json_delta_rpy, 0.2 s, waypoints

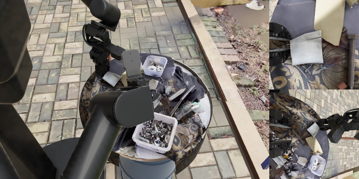R 337 22 188, -12 70 -70, 98 17 0, 31. L 227 283 14, 1 0 -100, -60 -80 -1, 20. Camera 327 -510 824, 4 64 -77, 100 -6 0

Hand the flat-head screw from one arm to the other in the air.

{"right": {"position": {"x": -0.1, "y": -0.3, "z": 0.0}, "rotation": {"roll": 0.0, "pitch": -0.1, "yaw": 0.0}, "grip": 0.28}, "left": {"position": {"x": -1.7, "y": -0.2, "z": -5.0}, "rotation": {"roll": 0.0, "pitch": 0.3, "yaw": 0.1}, "grip": 0.18}}
